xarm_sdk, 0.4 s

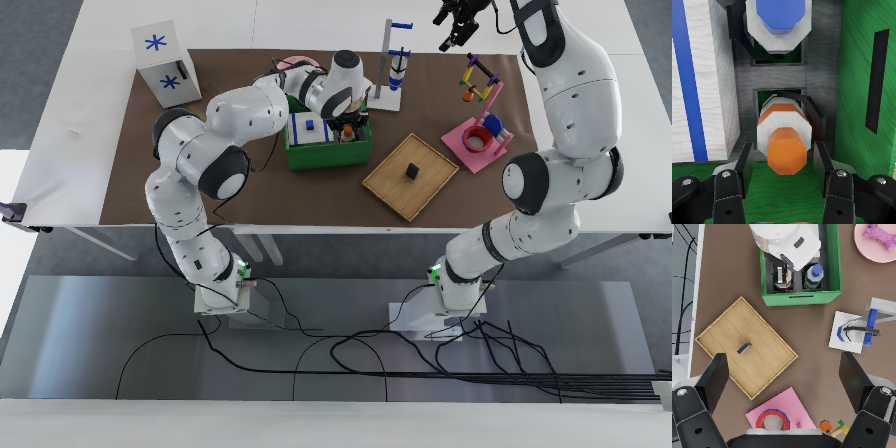R 460 -240 505, -3 44 -90, 100 8 0, 86. L 437 -24 130, 5 -5 -100, 10 -99 5, 50. Camera -310 20 1193, 36 -1 -93, 1 -100 1
right.set_servo_cartesian([460.0, -239.6, 505.0, 179.9, -26.2, 94.5])
right.set_gripper_position(823)
left.set_servo_cartesian([437.4, -24.3, 129.9, 177.1, -2.6, 6.0])
left.set_gripper_position(484)

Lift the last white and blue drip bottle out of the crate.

right.set_servo_cartesian([459.9, -239.5, 505.0, 179.9, -26.2, 94.5])
right.set_gripper_position(829)
left.set_servo_cartesian([437.6, -24.3, 129.7, 177.7, -2.2, 6.0])
left.set_gripper_position(495)
